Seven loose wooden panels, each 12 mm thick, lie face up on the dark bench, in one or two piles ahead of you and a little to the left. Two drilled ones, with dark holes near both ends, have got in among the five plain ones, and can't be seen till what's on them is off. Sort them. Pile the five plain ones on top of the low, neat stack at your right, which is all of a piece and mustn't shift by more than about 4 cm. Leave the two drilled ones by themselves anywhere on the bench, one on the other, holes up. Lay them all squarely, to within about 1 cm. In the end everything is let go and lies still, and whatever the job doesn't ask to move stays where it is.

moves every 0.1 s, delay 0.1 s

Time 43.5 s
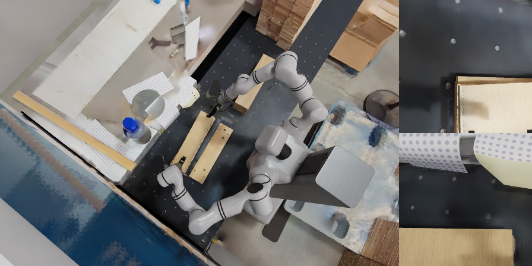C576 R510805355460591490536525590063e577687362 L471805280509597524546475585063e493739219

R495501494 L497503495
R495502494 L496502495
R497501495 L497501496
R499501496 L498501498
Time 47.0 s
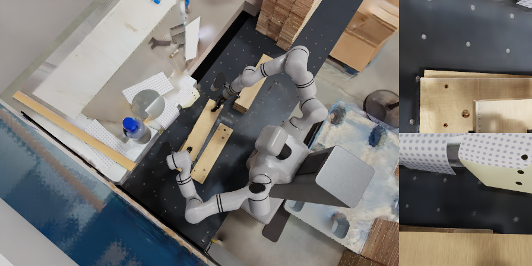C576 R516797361461592491536524590063e585682364 L480798292507598519545480587063e490737230

R498494496 L506493511503502499500
R497497494 L505495509503501499500
R497497495 L505496509503501499500
R497497495 L505496509503501499500
R497497495 L505496509503501499500
R497497495 L505496509503501499500
R497497495 L505496509503501499500
R497497495 L505496509503501499500
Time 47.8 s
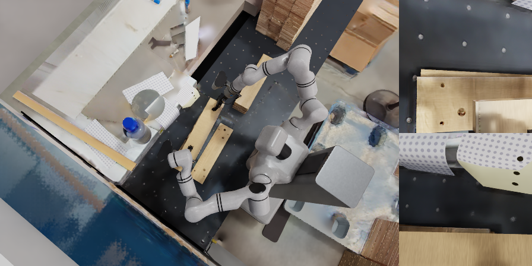C576 R517796362461592491536524590063e587681365 L480796293507598519545480587063e490736231

R497497495 L505496509503501499500
R497497495 L505496509503501499500
R497497495 L505496509503502499500
R497497495 L505496509503502499500
R503497500 L511496515504501499500
R509497506 L517496521504501499500
R517497514 L525496529504502498500
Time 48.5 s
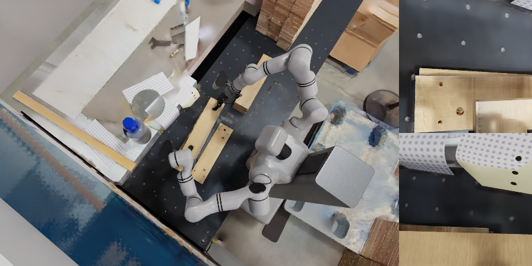C576 R518796363461591491536524590063e589681366 L482796294507598519545480587063e489736232

R523497519499501501500 L530496534504503498500
R522498518 L528496533504504498500
R521498518 L528496533504503499500
R523498519499501500500 L530496534504502499500
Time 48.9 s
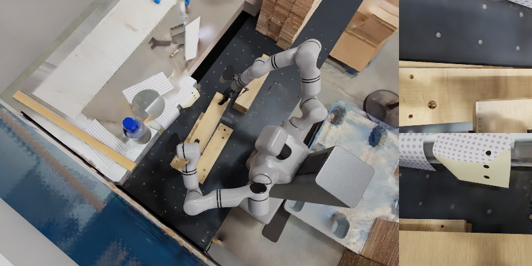C576 R527796372460591491536524590063e597681371 L490796303508598520545478587063e489737238

R525498520 L532496535504503499500
R517498512 L523496527504503499500
R517498511 L523496527504503499500
R522498515499501500500 L527496530504502498500
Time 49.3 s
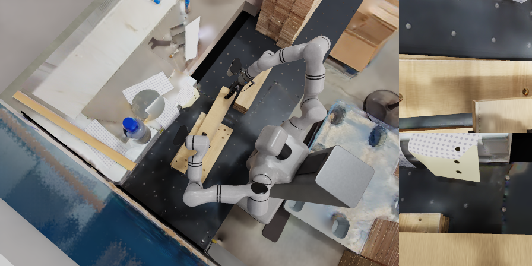C576 R536795380460591492537524590063e606681376 L499796311509597521546477586063e489737246

R527499520 L533495535504503498500
R517499511 L523496526504502499500
R516498511 L523496527504502499500
R521498515 L527497530503501499500
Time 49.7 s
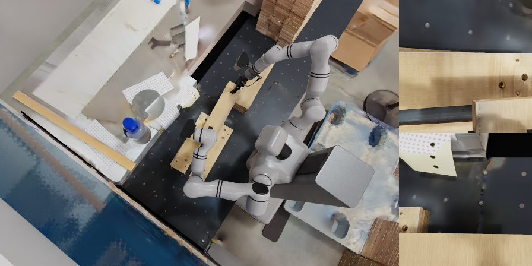C576 R545796389461592493538523590063e614683378 L507796320510597523546475585063e491738254

R526499520 L533495535504503498500
R517499510 L524495526504502498500
R516498510498502500500 L523496525504502499500
R520498513 L527497529503501499500
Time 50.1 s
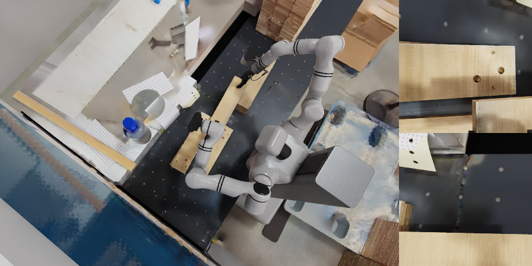C576 R554796397461592494538523590063e620684380 L516796328510596524547474584063e493737263

R526499519 L533496534504502498500e514503530
R517499510 L524496525503502498500e511504521
R516499509 L525496523503502498500
R519498512498500501500 L527496527503501499500
